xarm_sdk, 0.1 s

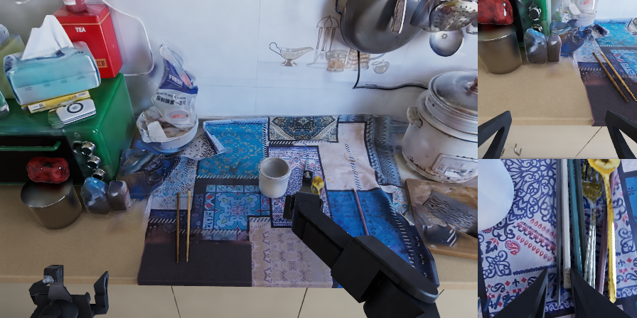R 628 -198 13, 47 -9 -88, -18 -98 0, 25. L 369 322 126, 94 -1 -35, 0 -100 2, 100. Camera -2 -21 872, 70 1 -71, 1 -100 1
right.set_servo_cartesian([628.1, -197.6, 13.5, -180.0, -28.5, -10.6])
right.set_gripper_position(211)
left.set_servo_cartesian([368.8, 322.1, 125.7, 176.7, -69.2, 3.1])
left.set_gripper_position(846)

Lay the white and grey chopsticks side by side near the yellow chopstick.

right.set_servo_cartesian([628.4, -197.5, 13.4, -179.9, -28.5, -10.7])
right.set_gripper_position(223)
left.set_servo_cartesian([368.8, 322.1, 125.6, 176.7, -69.2, 3.2])
left.set_gripper_position(844)
